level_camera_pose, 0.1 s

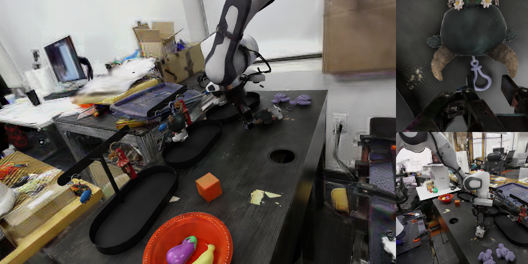R 98 426 794, 24 97 2, 17 -2 -98, 40. Camera 449, -11 46 88, 97 22 0
R524606448524597502517498402040

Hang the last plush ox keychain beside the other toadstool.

R524608450522597504518500402040
